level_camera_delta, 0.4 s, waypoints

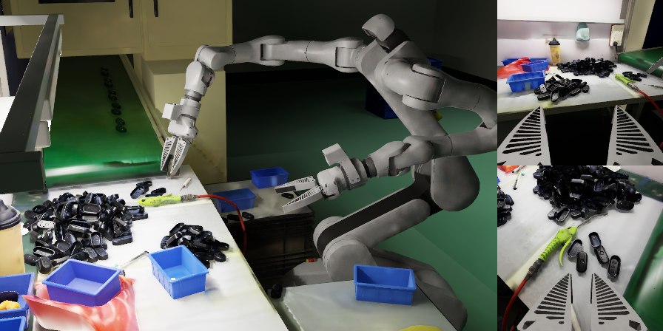R -264 666 1800, -30 86 -40, -80 0 60, 35. L 95 639 1479, -94 33 -10, -11 0 99, 119. Camera 740, 0 34 94, 100 0 0

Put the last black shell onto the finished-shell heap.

R474545466500500500502
